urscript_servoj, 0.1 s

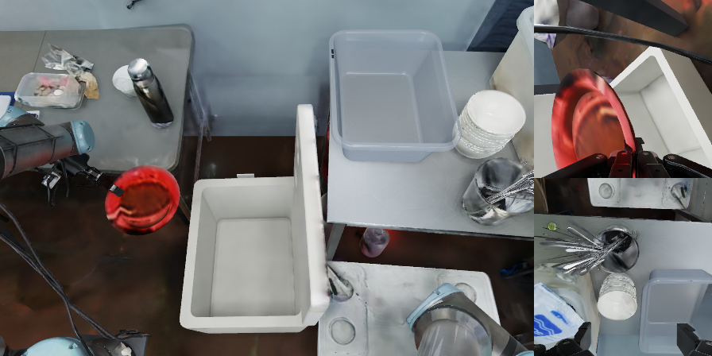R joints 44 -127 111 -95 -71 -41, 371 -463 1218, 48 -2 -87, 2 100 -1, 88. L joints 102 -57 107 -111 -124 51, 454 477 777, -28 -64 -72, 38 61 -69, 4. Camera 6 -1 1728, 46 6 -89, 3 -100 -5
servoj([0.7735, -2.2219, 1.9330, -1.6637, -1.2318, -0.7104]) # right
rq_move(0) # right
servoj([1.7787, -0.9946, 1.8731, -1.9391, -2.1725, 0.8871]) # left
rq_move(243) # left

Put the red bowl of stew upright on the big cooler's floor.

servoj([1.7334, -1.0029, 1.9185, -1.9746, -2.1566, 0.9102]) # left
rq_move(255) # left
